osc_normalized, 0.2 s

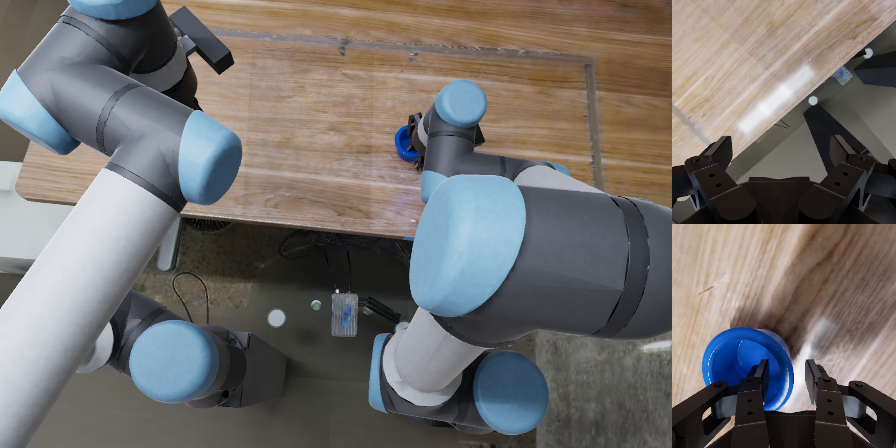R 464 -127 39, 16 8 -98, -89 -41 -18, 32. L 335 255 324, 4 0 -100, -67 -74 -2, 85. Camera -11 17 969, 31 1 -95, 9 -100 1

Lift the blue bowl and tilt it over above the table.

[-0.002, 0.000, -0.002, 0.000, 0.000, 0.000, 0.23, 0.000, 0.000, 0.000, 0.000, 0.000, 0.000, -1.00]
